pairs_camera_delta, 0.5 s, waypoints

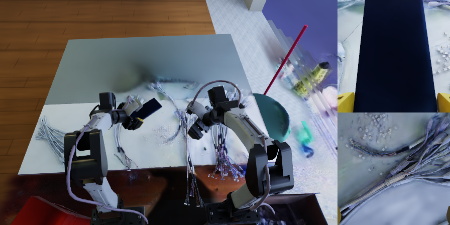R 123 53 888, -43 27 86, 55 -67 49, 93. L -156 14 961, 54 -3 84, 62 69 -37, 69. Camera 908, -1 -57 -82

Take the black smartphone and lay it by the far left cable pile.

R: position x=+56 y=+66 z=-18 rotation rx=-6.6 ry=+27.1 rz=+28.3 grip=+1 | L: position x=-93 y=+15 z=+8 rotation rx=-5.7 ry=-28.1 rz=-47.6 grip=-40
